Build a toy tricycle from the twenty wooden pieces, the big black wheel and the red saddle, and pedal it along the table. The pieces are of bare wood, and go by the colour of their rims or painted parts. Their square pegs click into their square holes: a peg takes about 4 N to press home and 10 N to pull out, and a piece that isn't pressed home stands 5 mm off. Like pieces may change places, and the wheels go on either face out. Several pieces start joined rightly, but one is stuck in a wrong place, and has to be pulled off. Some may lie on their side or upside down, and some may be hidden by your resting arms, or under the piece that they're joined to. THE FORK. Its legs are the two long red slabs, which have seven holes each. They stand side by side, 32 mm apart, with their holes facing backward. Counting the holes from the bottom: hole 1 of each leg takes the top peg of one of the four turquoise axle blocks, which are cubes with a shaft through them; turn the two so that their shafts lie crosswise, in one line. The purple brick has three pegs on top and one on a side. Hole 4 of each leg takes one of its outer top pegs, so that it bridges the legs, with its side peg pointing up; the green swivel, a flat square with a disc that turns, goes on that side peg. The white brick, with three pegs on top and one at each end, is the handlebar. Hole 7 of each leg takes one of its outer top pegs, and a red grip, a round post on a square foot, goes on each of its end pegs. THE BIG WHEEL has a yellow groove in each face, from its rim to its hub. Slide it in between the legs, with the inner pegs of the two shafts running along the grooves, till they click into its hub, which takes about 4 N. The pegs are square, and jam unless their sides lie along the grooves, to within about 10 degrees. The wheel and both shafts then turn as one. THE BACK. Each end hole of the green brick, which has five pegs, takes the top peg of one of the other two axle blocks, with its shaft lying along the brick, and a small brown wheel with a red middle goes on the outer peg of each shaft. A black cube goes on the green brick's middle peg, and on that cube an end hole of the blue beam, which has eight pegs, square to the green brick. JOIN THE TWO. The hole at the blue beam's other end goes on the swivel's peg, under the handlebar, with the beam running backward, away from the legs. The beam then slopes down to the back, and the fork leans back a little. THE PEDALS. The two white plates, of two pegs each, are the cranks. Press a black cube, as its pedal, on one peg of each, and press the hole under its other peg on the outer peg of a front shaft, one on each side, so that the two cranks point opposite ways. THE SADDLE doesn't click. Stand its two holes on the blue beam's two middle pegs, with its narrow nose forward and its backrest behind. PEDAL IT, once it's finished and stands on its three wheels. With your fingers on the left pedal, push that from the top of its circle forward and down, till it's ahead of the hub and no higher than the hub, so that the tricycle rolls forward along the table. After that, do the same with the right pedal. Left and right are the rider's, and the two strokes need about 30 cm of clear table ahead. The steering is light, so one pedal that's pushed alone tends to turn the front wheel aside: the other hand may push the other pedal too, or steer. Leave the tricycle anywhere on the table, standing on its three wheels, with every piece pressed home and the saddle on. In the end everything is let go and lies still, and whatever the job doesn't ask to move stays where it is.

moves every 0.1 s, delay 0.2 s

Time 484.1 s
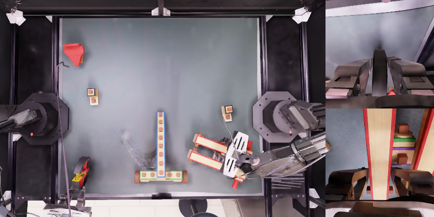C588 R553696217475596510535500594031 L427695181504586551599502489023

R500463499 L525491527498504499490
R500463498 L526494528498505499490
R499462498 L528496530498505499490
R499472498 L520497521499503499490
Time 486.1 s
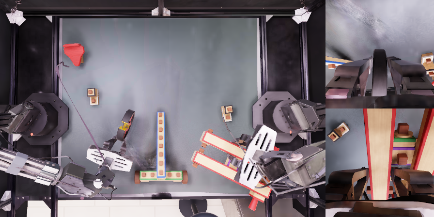C588 R551651223481598498544510589031 L465693226515586548595501469023

R492497510492506497490 L523497520499504498490
R492498510491506497490 L527497521499506498490
R491498513489508496490 L532498527500506498490
R492498511492506497490 L524497521500503499490
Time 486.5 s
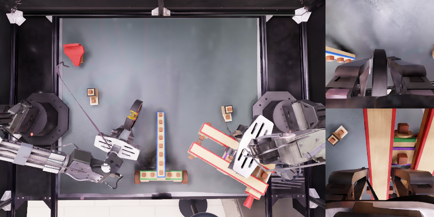C588 R549650227484598490552517584031 L471693235516587547594501465023

R492497510491506497490 L524497520500504498490
R492497510490506497490 L528497522500505498490
R490497514489508496490 L532498528500505498490
R492497511492506497490 L525498522500503499490
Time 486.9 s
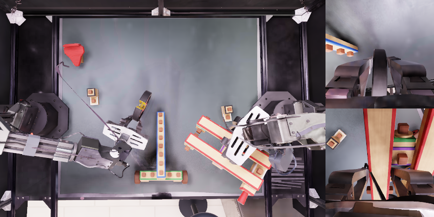C588 R547650231487597482559522578031 L478694244518587546592501461023

R492497510491506497490 L525497521500504498490
R491497511488507497490 L528496522500505498490
R490496514488508497490 L529496524500505498490
R489496518486510496490 L524498521500503498490
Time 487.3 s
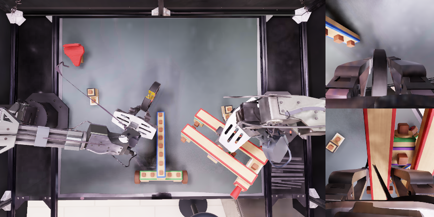C588 R544650235489596474566527570031 L486694253520587546590501457023

R487496520484511495490 L520501515500503498490
R485495522483512495490 L515504506500503498490
R485496523482513495490 L511507501500503498490
R485495522482512495490 L508509499
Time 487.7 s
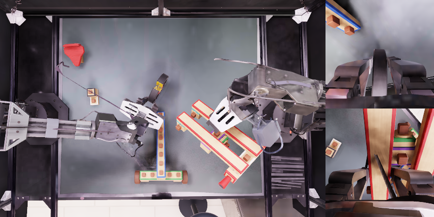C588 R541650242490592461576532556031 L492696260521587545589501455023

R486495523482512495490 L505511498
R485494523482512496490 L503509498
R485493523482513496490 L502507499
R486493523482513495490 L502503499
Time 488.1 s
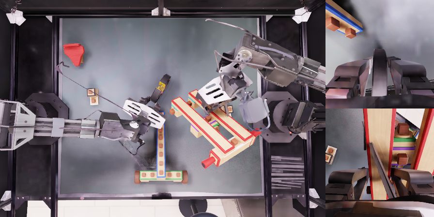C588 R537650249490585448585535540031 L494699261523586545589500453023

R486493523481513495490 L501503499
R486492523481513496490 L500503498
R486492524482513496490 L500503499
R485491524482513497490 L500503498
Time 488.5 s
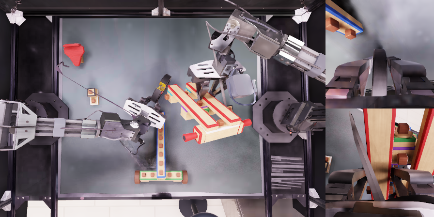C588 R532650257487574434593533519031 L494700261524586545588500453023

R485491524482513497490 L500503498
R485491525482513497490 L500503499
R486490525482513497490 L501503498
R486490524482512498490 L500503498
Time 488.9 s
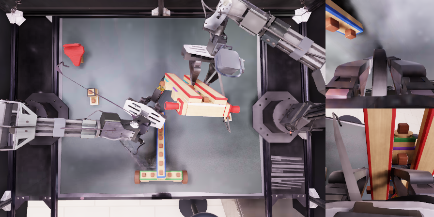C588 R527650266480561424596527497031 L494700261524586545588500453023

R486490525482513498490 L500503499
R486489525483513498490 L500503498
R487488526483513498490 L500503498
R487489526483512499490 L500503498
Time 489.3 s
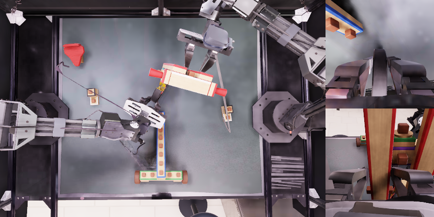C588 R522650275470546416595515474031 L494700261524586545588500453023

R488490524484512499490 L500503498
R492489517489508501490 L500503499
R495494512494505503490 L500503499
R496498507496503503490 L500503499
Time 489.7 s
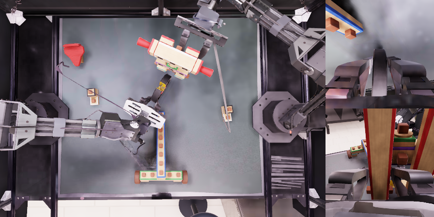C588 R518651283461533414591502459031 L494700261524586545588500453023

R497500507496503503490 L501502498
R498500506496503503490 L500503499
R499498505497502503490 L500502499
R500498503498501504490 L501502499
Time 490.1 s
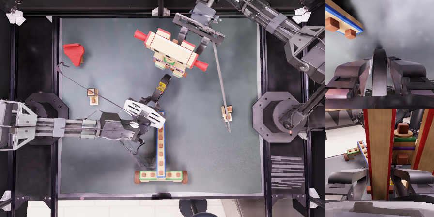C588 R516653285458530414589499455031 L494700261524586545588500453023

R501498502499501504490 L500502499
R501499502499501504490 L500502498
R501499502499501504490 L500502499
R501497502499500503490 L500503499
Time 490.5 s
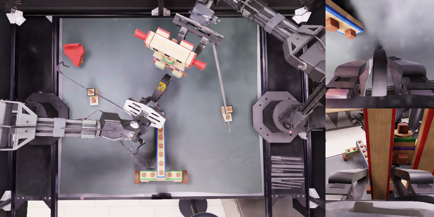C588 R516655285457529415589498454031 L494700261524586545588500453023

R501494502499500503490 L500502499
R501493502499500503490 L500502499
R501491501499500504490 L501502499
R501491501499500504490 L500503499
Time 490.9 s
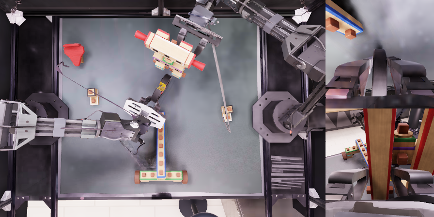C588 R516657286457529415589498454031 L494700261524586545588500453023

R501491501499500504490 L501502499
R501491501499500504490 L500502499
R501491501499500504490 L500502499
R501491501499500504490 L500502498
R501492502499501503490 L501502499
R501492502 L500502498
R501493501 L501502499
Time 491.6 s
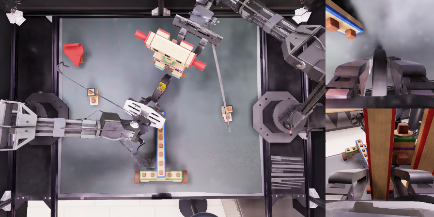C588 R516657286457528414589498454031 L494700261524586545588500453023

R501493501 L501502499
R501493501 L500502499
R501492501 L501502498
R501493501 L500502499
R501492501 L500502498
R501493501 L500502499
R501493501 L500502499
R501492501 L500502499
R501492501 L501502499
R501493501 L501502499
R501493501 L500502499
R501493501 L500502499
R501492501 L501502499
R500492499 L500502499
R499493497 L501502499
R496493491500502503490 L501502499
R493493485500502503490 L500502498
R491491479500502504490 L500502499
R490488476501502504490 L500502499
R490488476501502504490 L500502499
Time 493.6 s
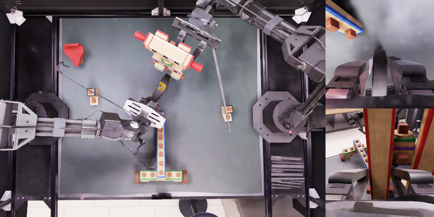C588 R514659284454528416587497452031 L494700261524586545588500453023

R491487479501502504490 L500502499
R493488483501501504490 L500502499
R495488486500501504490 L500502498
R496488488500501504490 L500502499
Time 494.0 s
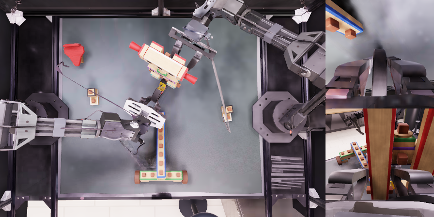C588 R511659277452528417586497449031 L494700261524586545588500453023

R496488489501501505490 L500502499
R496488488501500504490 L500502499
R497487490500500504490 L500502498
R497487491500501504490 L500502499
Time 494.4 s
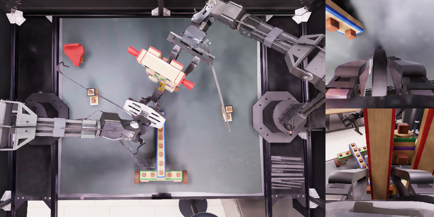C588 R510660274451528417586498448031 L494700261524586545588500453023

R498488492500501504490 L500502499
R498487493501500504490 L500502499
R499487495501500504490 L500502499
R500487496500500504490 L500502499
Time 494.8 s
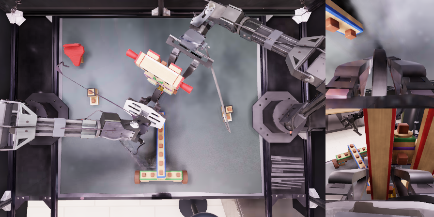C588 R509660272450527418585498447031 L494700261524586545588500453023

R500488497500500504490 L500502499
R500487497501499504490 L500502499
R500487497501499504490 L500502499
R500487497501499504490 L500502499
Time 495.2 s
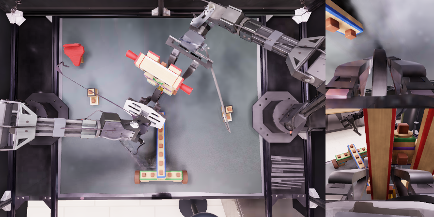C588 R509660271450527418585498447031 L494700261524586545588500453023

R500487497500500503490 L500502499
R500487498501500503490 L500502498
R500487498501500504490 L500502499
R500488497501499504490 L500502499
R500487497500499503490 L500502499
R500487497500500503490 L500502498
R500487497501499504490 L500502498
R500487498501500504490 L500502499
R500487497500500503490 L500502499
R500487497501500504490 L500502498
R500488497500499503490 L500502499
R500488497500499503490 L500502499
R500488498501500504490 L500502498
R500488498501500504490 L500502499
R500488497501500503490 L500503499
R500487497500499503490 L500502498
R500488497500499503490 L500502498
R500488497500499503490 L500502499
R500488498501500504490 L500502498
R500488498501500504490 L500502499
R500490497500499503490 L500502499
R499492495500499504490 L500502499
R499494495501499504490 L500502498
R499497494501499504490 L500502498
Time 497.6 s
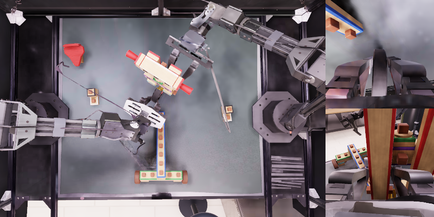C588 R509660271450527418585499447031 L494700261524586545588500453023

R499498495500499503490 L500502498
R500499496 L500502499
R500499497 L500502498
R499502497 L500502499
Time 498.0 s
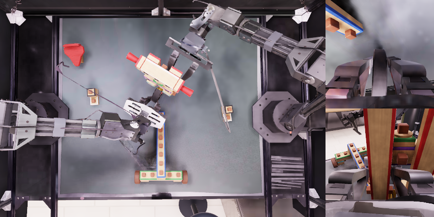C588 R508660270450528418585501448031 L494700261524586545588500453023

R499504498 L500502499
R499502497 L500502499
R499502497 L500502499
R499503497 L500502499
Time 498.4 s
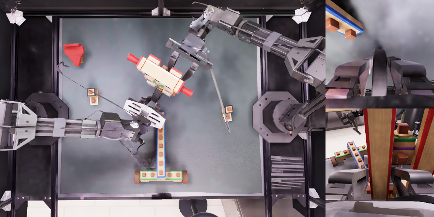C588 R509662270450528418586501448031 L494700261524586545588500453023

R499502497 L500502499
R499504498 L500502498
R500506498 L500502498
R500503499 L500502499
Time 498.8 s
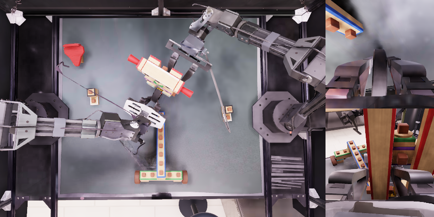C588 R509664270450527418586501448031 L494700261524586545588499453023

R500503499 L500502499
R500504499 L500502499
R500503499 L500502499
R499503499 L500502499
